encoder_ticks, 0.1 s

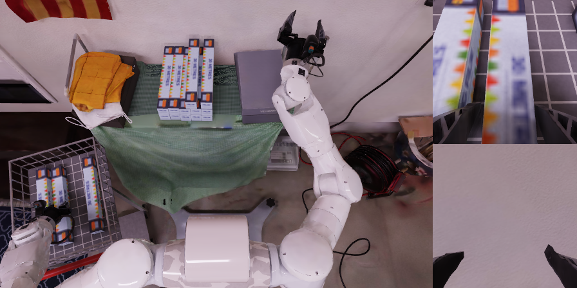R joints -30 -53 50 -89 66 9 -49, 690 -270 379, 95 -25 16, -20 -94 -29, 88. L joints -4 31 42 -88 -78 11 -11, 207 636 -102, 59 18 -79, 29 -96 1, 57. Camera 18 1 1024, 38 0 -93, 0 -100 0
1702,1443,2619,1036,2802,2146,1491,88,2007,2398,2529,1044,1157,2173,1921,57

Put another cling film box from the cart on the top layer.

1702,1443,2619,1036,2802,2146,1491,88,2007,2398,2529,1044,1157,2173,1922,53
